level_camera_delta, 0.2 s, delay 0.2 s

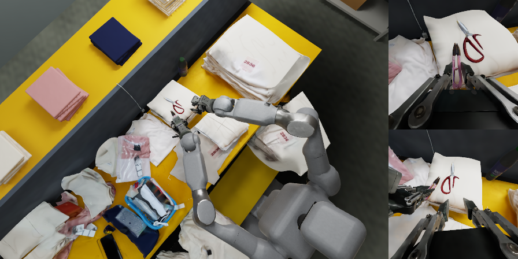R -13 1213 395, -51 82 27, 37 -7 93, 38. L -116 1290 339, -33 71 62, 85 -6 53, 21. Camera 1428, 0 98 20, 100 0 0

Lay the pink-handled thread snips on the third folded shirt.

R500500500500500500501 L498504499500500500479
